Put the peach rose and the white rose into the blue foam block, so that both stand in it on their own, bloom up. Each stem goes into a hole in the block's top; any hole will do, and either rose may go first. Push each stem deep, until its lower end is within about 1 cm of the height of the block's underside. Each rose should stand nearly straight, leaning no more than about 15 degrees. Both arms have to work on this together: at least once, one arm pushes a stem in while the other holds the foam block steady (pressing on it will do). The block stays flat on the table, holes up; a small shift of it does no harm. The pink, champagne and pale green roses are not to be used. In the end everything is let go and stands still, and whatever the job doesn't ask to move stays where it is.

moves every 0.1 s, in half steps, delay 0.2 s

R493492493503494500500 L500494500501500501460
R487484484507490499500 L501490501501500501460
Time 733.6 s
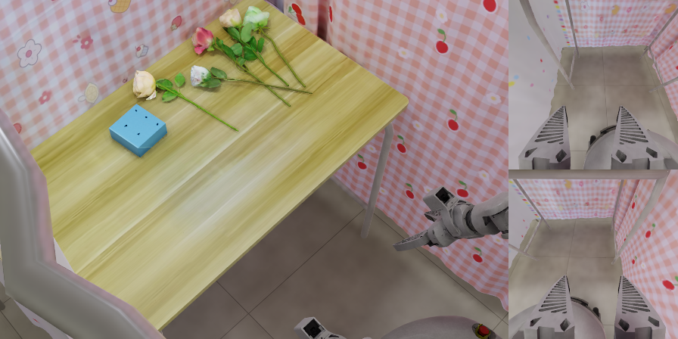C557 R605877447463586535571502571119e681769358 L528878368467588535572499569119e601770277 E500533

R487482482508488500500 L501488501501502501460
R489482483508488500500 L501488501501502501460
R490482484508488500500 L504490499501502501460
R492486489507492501500 L506494500501502501460
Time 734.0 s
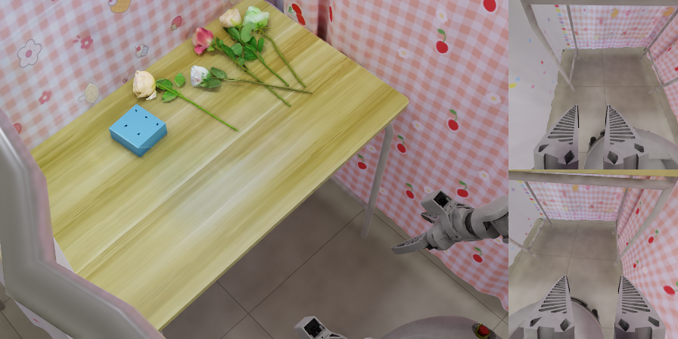C557 R602874443461585536565498576119e684769356 L527875368466587536572500569042e602769276 E500533

R490486487508490500500 L506492500501502501474
R487482482508488500500 L503488503
R489480483508488500500 L503488503
R490482484508488500500 L504490501503502500500
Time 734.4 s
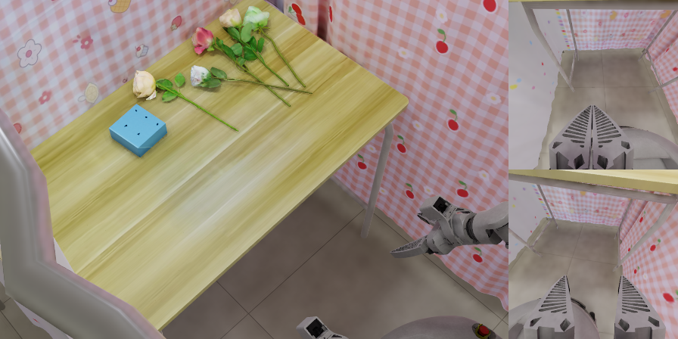C557 R600871441458583537560494580119e688768355 L528874368465586537573500569000e603769275 E500533

R487482484508488500500 L506490500
R490486487508492500500 L503492500
R490486487508490500500 L501490501501500501500
R487482484508488500500 L503490500501502501500
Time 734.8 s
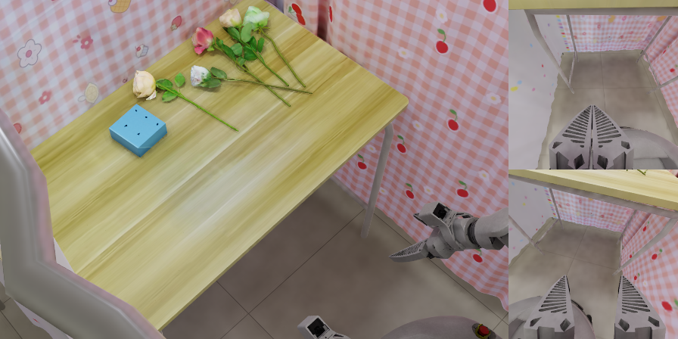C557 R597868438456581538553490584119e692768354 L528872368465585539573499568000e603769274 E500533

R487480484508488500500 L504490499503502503500
R487480482508488500500 L504488501
R487480482508488500500 L506488503
R490486487506490500500 L503492503
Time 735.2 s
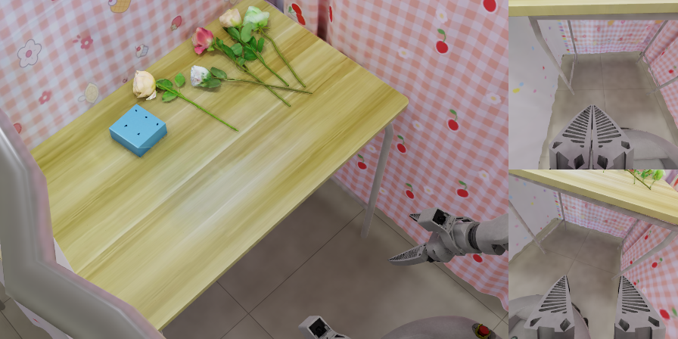C557 R594864435453579539547484587119e695767353 L528870368464584540574499568000e604768272 E500533

R490486487507490501500 L506494500503502500500
R486482483508488500500 L506490500
R486480480508488500500 L503488500503502503500
R486480483508488500500 L501488501
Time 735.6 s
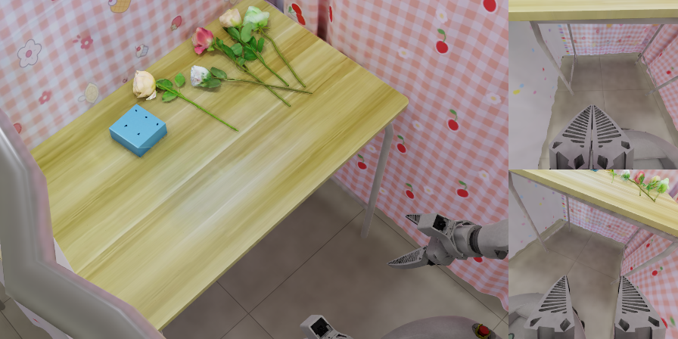C557 R592861432450577540540480589119e699767353 L528868368464584541574499567000e605768271 E500533

R487482482510488499500 L503488503
R492486489508492500500 L504490504
R492486489506492500500 L506492500503502500500
R487482484508488500500 L506492500
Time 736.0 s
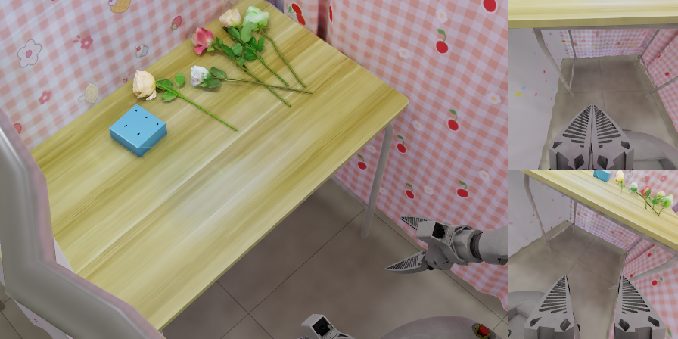C557 R589857428447575540533475591119e702766354 L528865369463583542575499567000e606767270 E500533

R484480482508486500500 L503488500503502503500
R486480483508488500500 L501486501
R484480482508488500500 L501488501
R489486486507490501500 L503492503
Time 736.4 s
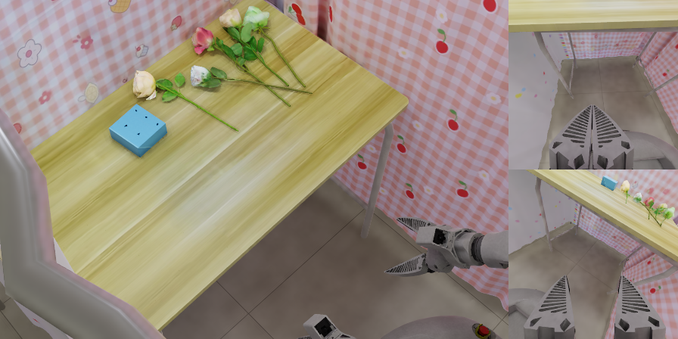C557 R586854425444573540526470592119e705766355 L529863369463582544575499566000e606767268 E500533

R489484489507490501500 L506492500503502500500
R486480483508488500500 L506490500
R484480482508488500500 L503488500503500503500
R486480483508488500500 L501488501
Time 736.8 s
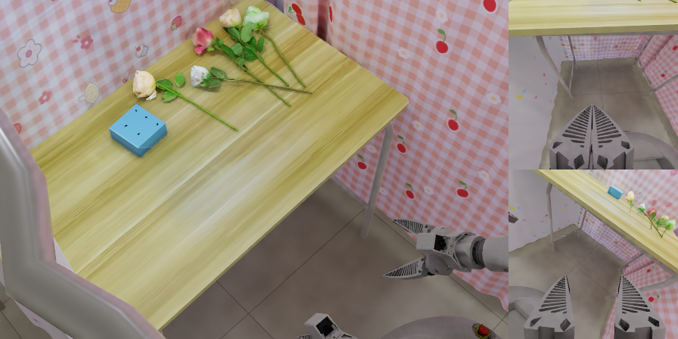C557 R584851422441570539519465592119e707765357 L529861369463581545576499565000e607767267 E500533

R483480486508488500500 L501488501501502501500
R489486491506490500500 L501490501
R489484494507490499500 L503492500503502500500
R483480489508488497500 L506490500
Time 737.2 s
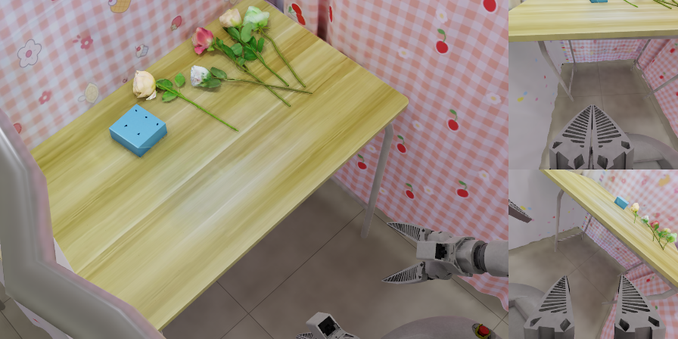C557 R581847418437568538511460591119e709765359 L529858369462580546576499565000e608766265 E500533

R482478487508486497500 L503488500503500503500
R483476491510486499500 L501486501
R486478491510488499500 L500488500501502501500
R477472491511480494500 L501480501504502501500
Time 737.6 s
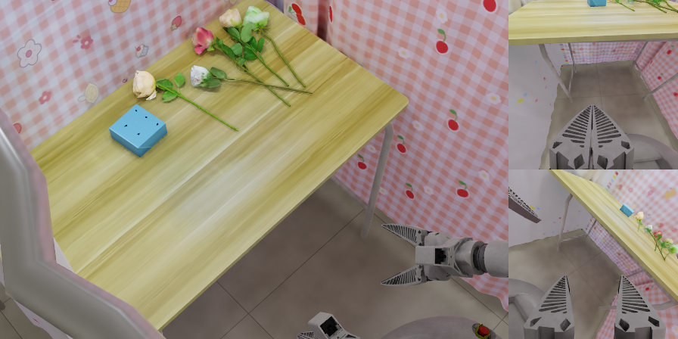C557 R578844415435567536503455589119e710765363 L530857369461579548577499564000e609765264 E500533

R466464494514470489500 L506474500506502503500
R462460516514468483500 L504468501506504506500
R462460530514470480500 L504468501504504504500
R460458542514472480500 L503470503506504503500
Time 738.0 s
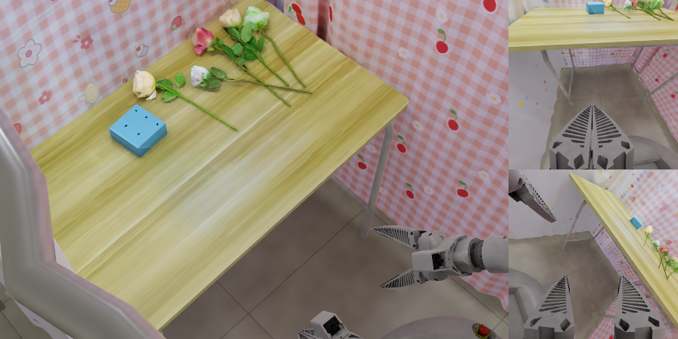C557 R572839410434571527480449584119e707766376 L530851370460576551578499563000e610764261 E500533

R460458548513472479500 L503470503506504503500
R459458552511472477500 L501468501507504504500
R458456554513474479500 L503468503507504504500
R458456557513474479500e418470590 L503468503504504504500
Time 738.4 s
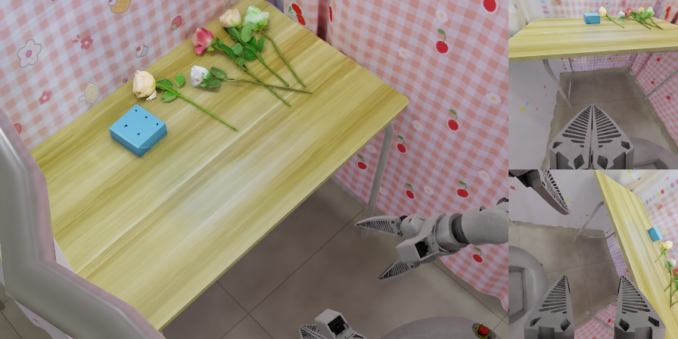C557 R566834414442580517454451574119e695765398 L530845370460573555580499560000e611762258 E500533

R459458552513474479500e418464579 L503468506506504503500
R458460540511470477500 L503468506506504503500
R453458541510470479500 L501468504507504504500
R450454544511472480500 L501468507507506504500
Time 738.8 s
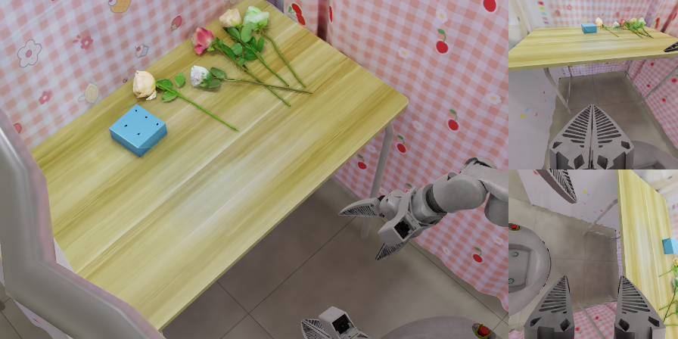C557 R561829421455589512431457559119e679758415 L531839371459570559581499558000e612761255 E500533

R456460535510470479500 L501470507506506503500
R458458534510470479500e412424559 L500468508506506503500
R458460534510470479500e411416555 L501468510507506504500
R453448547511470480500 L500468511507506504500
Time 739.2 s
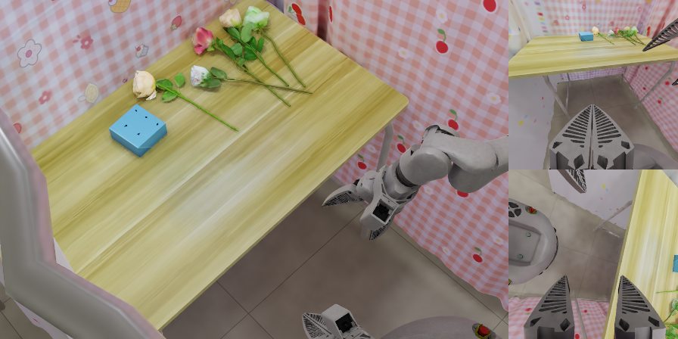C557 R555825425469595508414469540119e663747426 L531833373460567563584498555000e612759252 E500533

R460452540510468482500 L500468511506506503500
R479462527507466484500 L500468511506506503500
R490468521506464486500e460430528 L500470511507506504500
R504472518504462487500e477428534 L499470513507508504500
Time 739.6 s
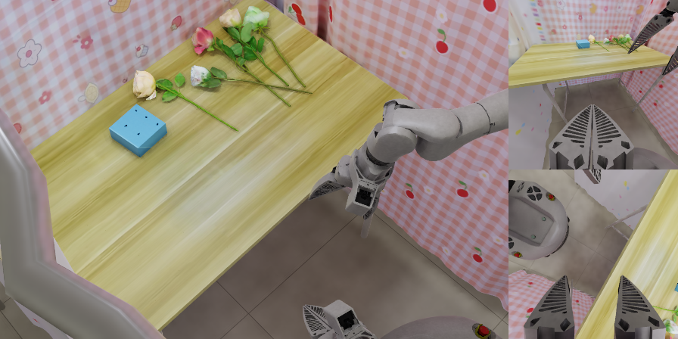C557 R548817432481598508404479518119e650734433 L531826375461563567586498551000e611758250 E500533

R499456530506462494500 L500470514506508503500
R513466524504462493500 L499468516506508503500
R524476518503462492500 L497468517507508504500
R525476517501462493500e506442528 L494466517507508504500
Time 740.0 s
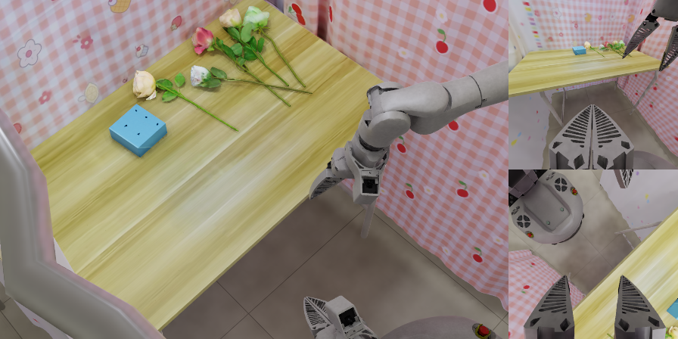C557 R550813434486599506401487494119e647724438 L531822377463560571588498547000e610757248 E500533

R528478517500462492500e504434530 L497468517507508504500
R516462527503462494500 L496466518507508504500
R518466521501462496500 L496466518507508504500
R524474516500462494500 L496466518507508504500
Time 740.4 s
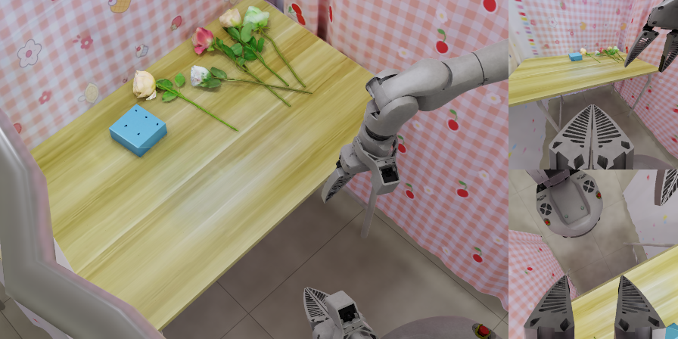C557 R556810436492600503406493467119e648716442 L531816380466556576591499542000e608756247 E500533

R527478516501462493500e494448511 L496466518507508504500
R525478514501462493500e490440510 L496466518507508504500
R514462517501462496500 L496466518507508504500
R507474510501478499500 L497478511504504501500
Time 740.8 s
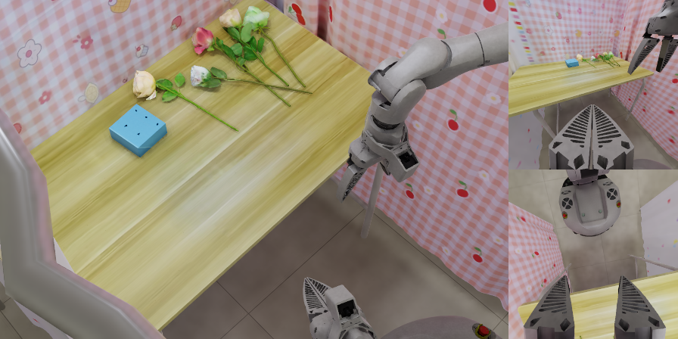C557 R563807438497600501418498442119e648709444 L531811383469552580593499537000e605755246 E500533

R501492504501492499500 L497490506
L499496501
hold
hold
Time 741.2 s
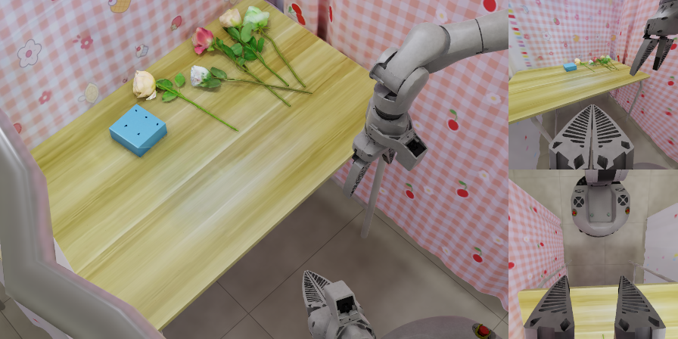C557 R564803439498600501427500432119e646704445 L531807385470550582594500534000e604755246 E500533

hold
B505501500
B510502500
B514503500
B519504500
B521505500
B522505500
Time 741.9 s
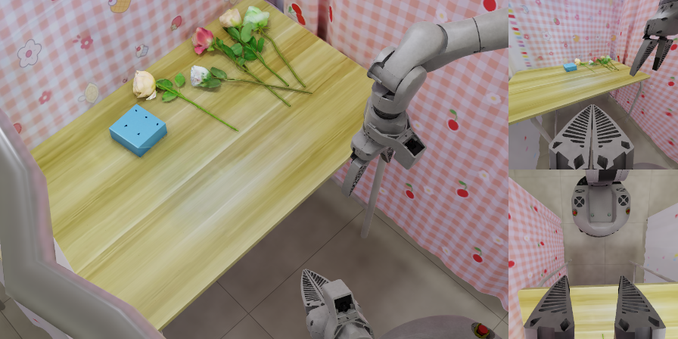C557 R562803441498600502427500432119e645704446 L529807386471550582594499534000e602755247 E500533

B522505500
B522505500
B522505500
B522505500
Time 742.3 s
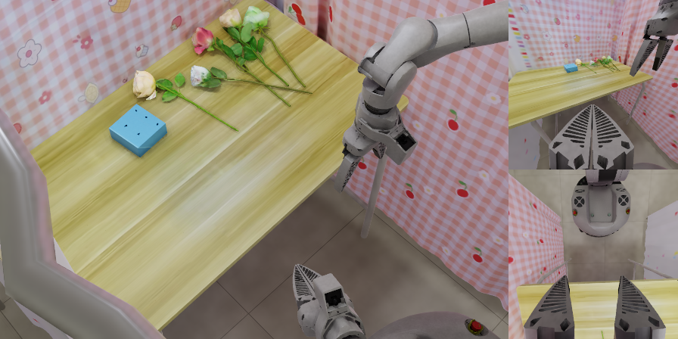C557 R559803443498600502427500432119e641704448 L525807388471550582594499534000e599755249 E500533

B522505500
B522505500
B522505500
B522505500
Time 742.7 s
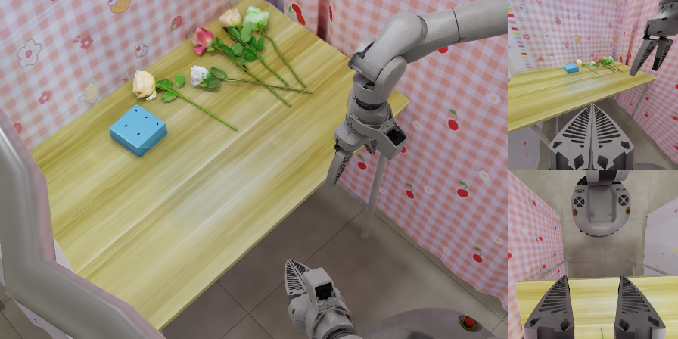C557 R554803446498600502427500432119e637704451 L521807392471550582594499534000e594755253 E500533

B522505500
B522505500
B522505500
B522505500
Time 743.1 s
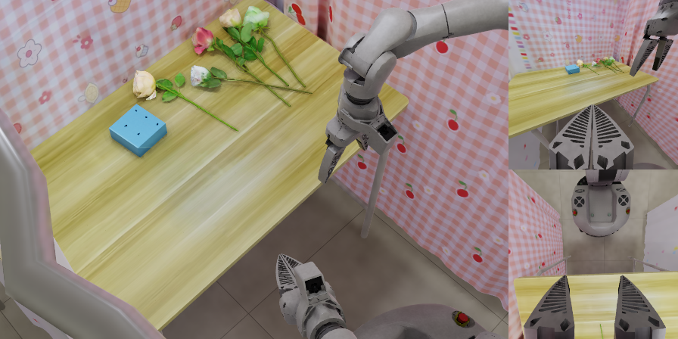C557 R550803449498600502427500432119e633704454 L517807394471550582594499534000e590755255 E500533

B522505500
B522505500
B522505500
B523505500
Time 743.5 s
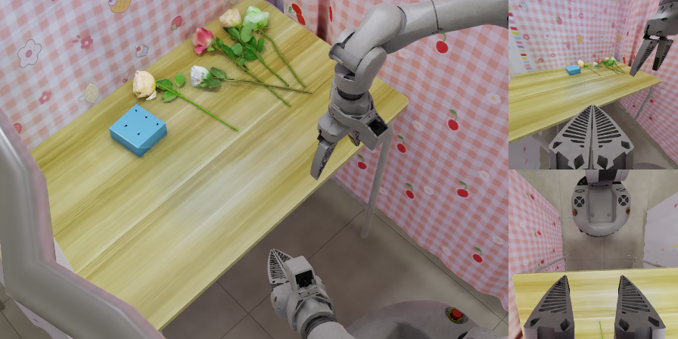C557 R546803452498600502427500432119e628704457 L513807397471550582594499534000e586755258 E500533

B523505500
B523505500
B522505500
B522505500
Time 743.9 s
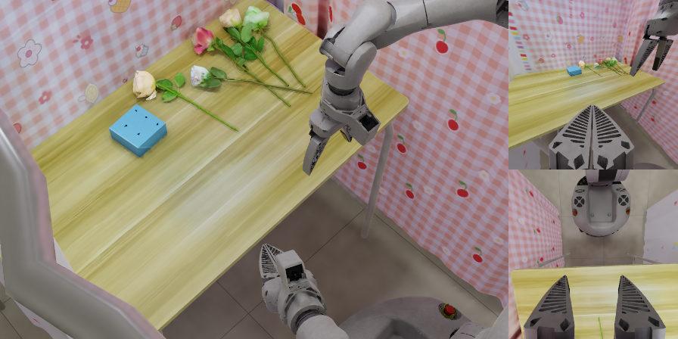C557 R542803454498600502427500432119e625704460 L509807400471550582594499534000e582755261 E500533

B522505500
B522505500
B522505500
B522505500
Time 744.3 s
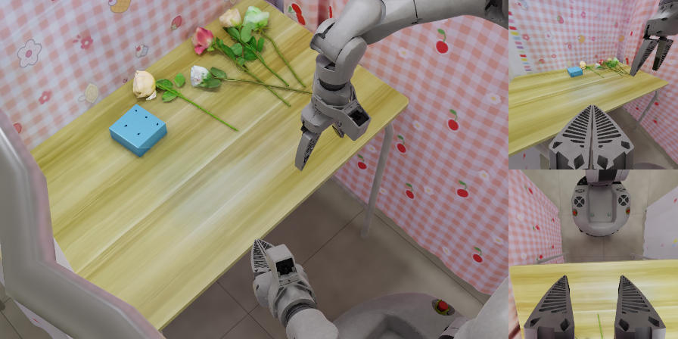C557 R538803457498600502427500432119e621704462 L505807403471550582594499534000e578755264 E500533

B522505500
B522505500
B522505500
B522505500
